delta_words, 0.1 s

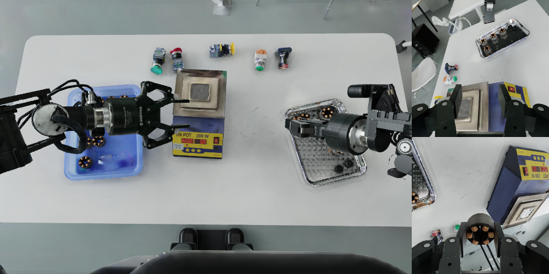R 190 661 223, -46 78 41, -88 -43 -18, 35. L -64 626 236, 84 49 22, -1 43 -90, 51. Camera 859, -2 96 28, 100 3 0

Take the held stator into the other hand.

R left 25 up 42 near 6 tipaway 5 ccw 3 tipleft 8 close 13 L right 30 up 23 near 12 tipaway 2 cw 3 tipright 8 close 1
